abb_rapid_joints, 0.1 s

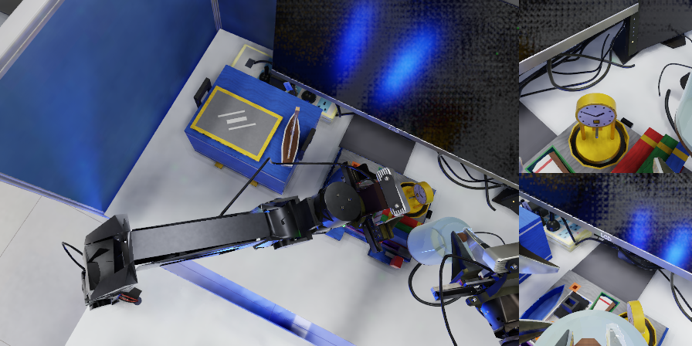R joints -11 65 61 -25 -42 -21, 356 -259 280, 75 53 -39, 57 -82 -2, 15. L joints -50 116 88 8 -1 3, 401 -158 189, 61 -71 -36, -76 -65 -1, 69. Camera 176 10 828, 25 12 -96, 42 -91 0
T_ROB_R: MoveAbsJ [-10.6,64.8,60.9,-24.8,-42.3,-21.1], vmax, fine, tool0;
T_ROB_R: g_MoveTo 15.0;
T_ROB_L: MoveAbsJ [-49.6,115.7,88.1,8.2,-1.4,2.5], vmax, fine, tool0;
T_ROB_L: g_MoveTo 68.9;

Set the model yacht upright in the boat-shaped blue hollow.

T_ROB_R: MoveAbsJ [-8.9,68.9,63.0,-20.2,-40.0,-19.1], vmax, fine, tool0;
T_ROB_R: g_MoveTo 0.0;
T_ROB_L: MoveAbsJ [-49.5,116.0,88.5,6.9,-1.5,2.6], vmax, fine, tool0;
T_ROB_L: g_MoveTo 70.4;
